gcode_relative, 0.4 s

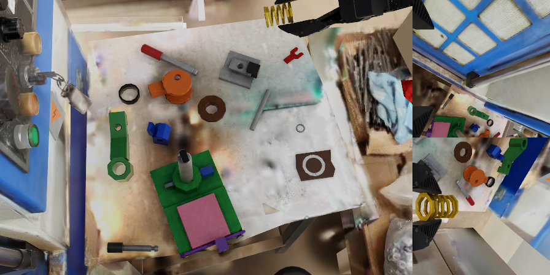R 474 -488 210, 70 44 -57, 72 -47 52, 40. L 265 234 528, 54 -9 -84, -16 -99 0, 108. Camera 169 35 1039, 26 -26 -93, -71 -71 0

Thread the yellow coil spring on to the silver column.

T1 G91 G1 X-24.0 Y50.5 Z8.2 A-10.4 B-2.3 C11.0 S0.0
